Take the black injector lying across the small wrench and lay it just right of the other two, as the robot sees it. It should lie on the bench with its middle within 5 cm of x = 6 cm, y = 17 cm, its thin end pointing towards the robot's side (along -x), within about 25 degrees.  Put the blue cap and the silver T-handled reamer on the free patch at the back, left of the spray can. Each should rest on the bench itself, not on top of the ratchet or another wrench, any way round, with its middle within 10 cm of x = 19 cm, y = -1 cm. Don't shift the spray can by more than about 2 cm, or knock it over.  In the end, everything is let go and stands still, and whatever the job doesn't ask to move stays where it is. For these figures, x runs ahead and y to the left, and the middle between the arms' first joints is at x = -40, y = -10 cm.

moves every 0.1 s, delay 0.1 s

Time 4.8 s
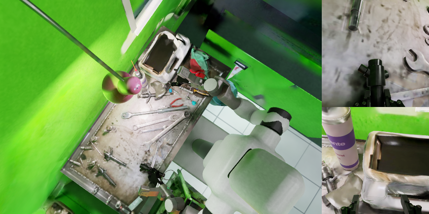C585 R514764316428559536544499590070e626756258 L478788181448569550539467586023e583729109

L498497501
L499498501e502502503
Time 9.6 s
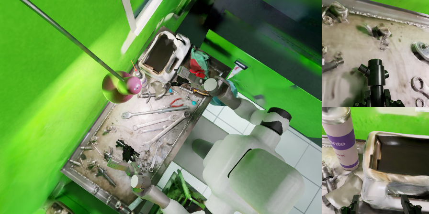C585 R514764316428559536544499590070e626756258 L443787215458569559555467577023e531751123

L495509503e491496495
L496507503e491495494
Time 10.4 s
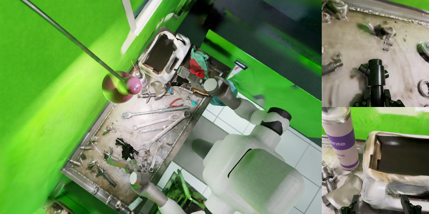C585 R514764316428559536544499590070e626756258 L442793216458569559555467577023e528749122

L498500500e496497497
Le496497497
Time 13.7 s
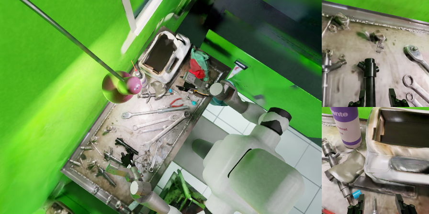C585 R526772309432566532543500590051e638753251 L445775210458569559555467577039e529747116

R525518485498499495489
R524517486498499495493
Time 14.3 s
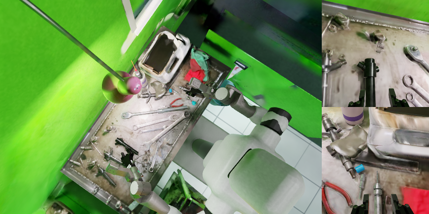C585 R537781302437572529542500591032e649748246 L445775210458569559555467577039e529747116

R510506494
R507505495499499499500
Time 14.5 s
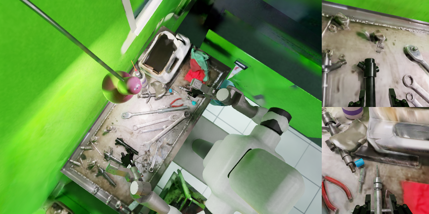C585 R539782301438573529542500591031e651747246 L445775210458569559555467577039e529747116

R507505495
R507504497499500499500
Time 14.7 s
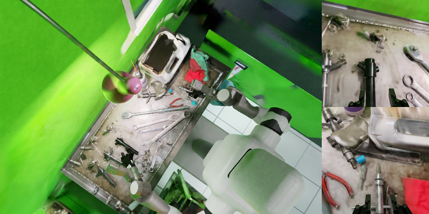C585 R540782300438573528541500591031e652746245 L445775210458569559555467577039e529747116

R507505496
R506504496499500498500
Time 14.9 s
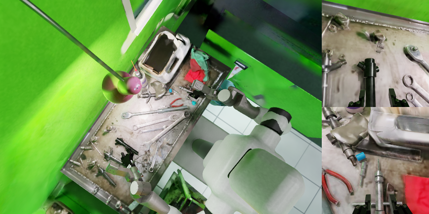C585 R541783299438574528541500591031e653745245 L445775210458569559555467577039e529747116

R505503497
hold
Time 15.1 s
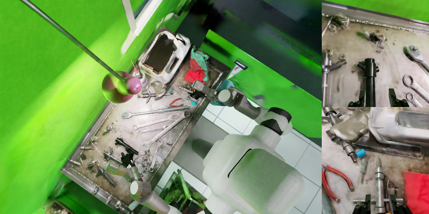C585 R542784298439575527541500591031e653745244 L445775210458569559555467577039e529747116

hold
hold
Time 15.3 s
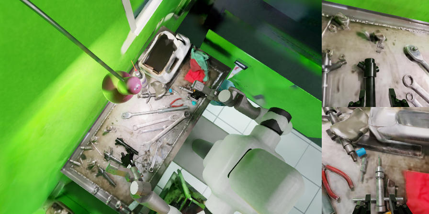C585 R543784298439575527541500591031e653745244 L445775210458569559555467577039e529747116

hold
R487504507501500501500
R474508513
R469509515501499501500
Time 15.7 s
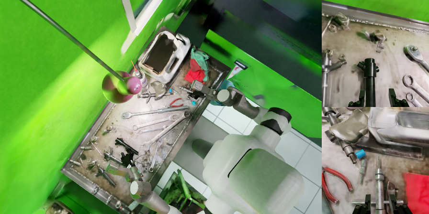C585 R538786301439574528541500591031e650747247 L445775210458569559555467577039e529747116

R472512514
R475516513
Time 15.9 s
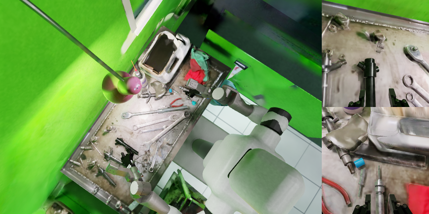C585 R533788303438574528541500591031e645750250 L445775210458569559555467577039e529747116

R483520508
R490520504
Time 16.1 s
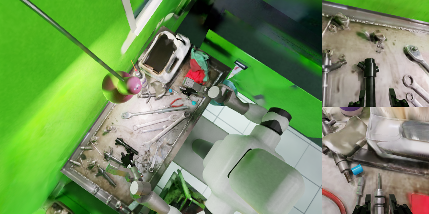C585 R529792306438573528541500591031e642751252 L445775210458569559555467577039e529747116

R497513501499500501470
R499505500500500501470
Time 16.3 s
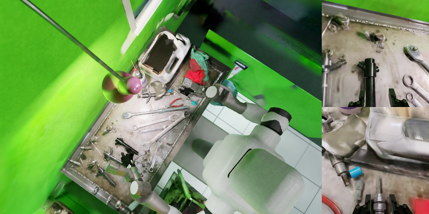C585 R528795306438573528541500591019e641752252 L445775210458569559555467577039e529747116

R500501500500500500482
R500501499500500499482
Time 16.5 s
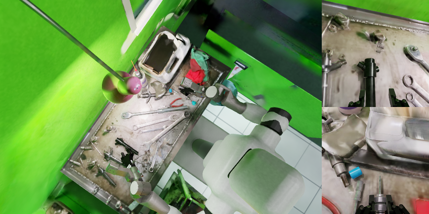C585 R528795306437573528541500591019e641752252 L445775210458569559555467577039e529747116

R500501499500500499482
R500479500
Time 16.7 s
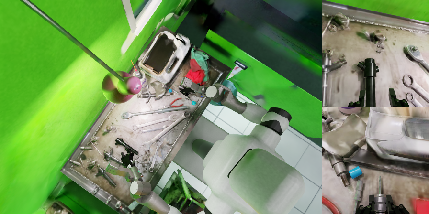C585 R528795306438573528541500591019e641752252 L445775210458569559555467577039e529747116

R500456500
R495461502
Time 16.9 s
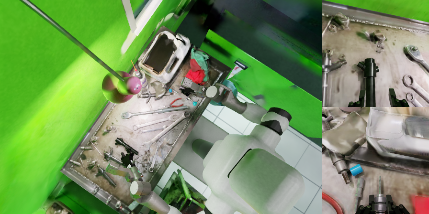C585 R530789305439575527541500591019e641752253 L445775210458569559555467577039e529747116

R495483502
hold
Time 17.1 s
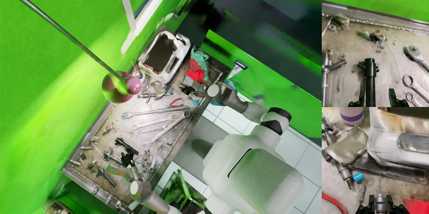C585 R529784306438574528541500591019e640752253 L445775210458569559555467577039e529747116

hold
hold
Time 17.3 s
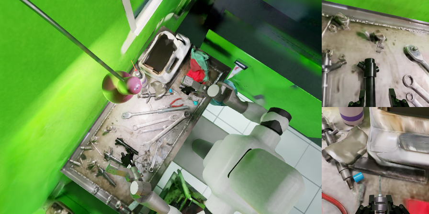C585 R529784306438574528541500591019e640752253 L445775210458569559555467577039e529747116

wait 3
R485498495500498501490
R471497491500497500490
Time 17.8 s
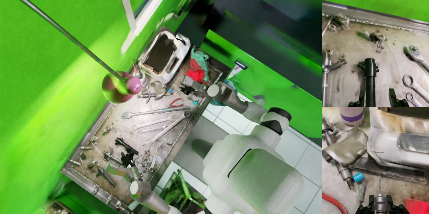C585 R528784305438573527540500592019e639752254 L445775210458569559555467577039e529747116

R464497489500496500490
R462495489500496501490
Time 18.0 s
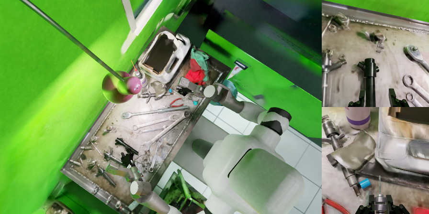C585 R522784303438574526538500593019e634754255 L445775210458569559555467577039e529747116

R463496489500497501490
R463496488500497501490
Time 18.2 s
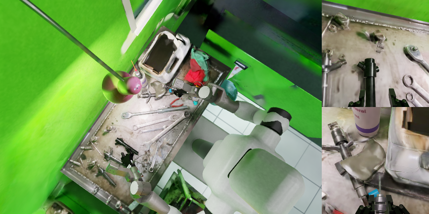C585 R515784301437574524536500593019e628756257 L445775210458569559555467577039e529747116

R463496488500496500490
R463496488500496500490
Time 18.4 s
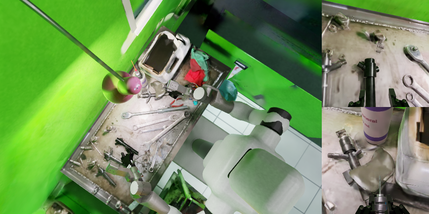C585 R506783298436574522533500595019e620757258 L445775210458569559555467577039e529747116

R463495489500496501490
R463496489500496501490
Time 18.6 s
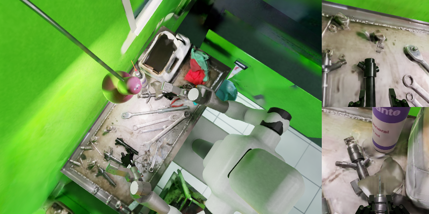C585 R499782296435573520530501595019e614757260 L445775210458569559555467577039e529747116

R463497490501496500490
R462497490501496500490
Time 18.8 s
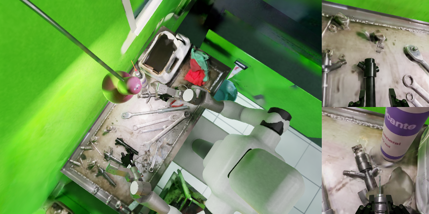C585 R492782294435573518527500596019e608757261 L445775210458569559555467577039e529747116

R462497491500496500490
R462497492500496501490e470493513
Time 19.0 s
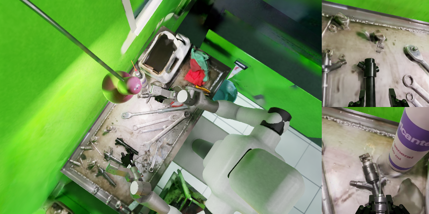C585 R484782292435574516525500597019e602756263 L445775210458569559555467577039e529747116

R462497492500496501490e471491514
R463498493501496500490
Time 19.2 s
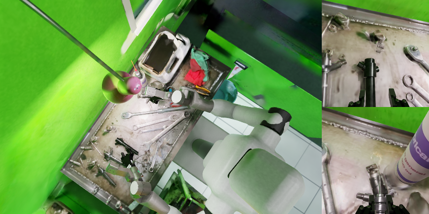C585 R477782290434573514522501598019e596754265 L445775210458569559555467577039e529747116

R462498494501497500490
R462498493500496500490
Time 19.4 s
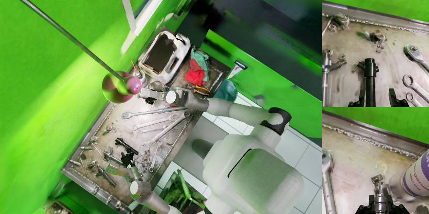C585 R470782289433573513520500598019e590752267 L445775210458569559555467577039e529747116

R462498494500496500490
R462498496500496500490
